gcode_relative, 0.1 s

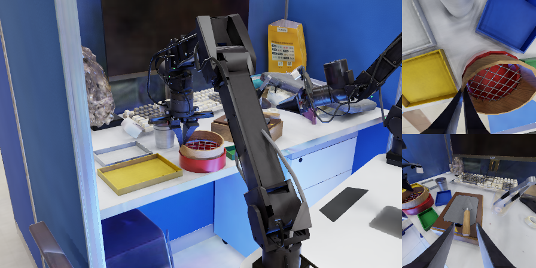R 339 -228 113, 88 36 -31, 38 -93 -1, 41. L 421 117 66, 9 -5 -99, -47 -88 0, 4. Camera -255 759 450, 64 -68 -36, -73 -69 0

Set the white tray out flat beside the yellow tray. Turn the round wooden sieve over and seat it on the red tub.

T1 G91 G1 X0.0 Y0.0 Z0.0 A0.0 B0.0 C0.0 S42.1
T2 G91 G1 X0.7 Y-0.3 Z-1.2 A0.4 B1.1 C0.1 S0.0
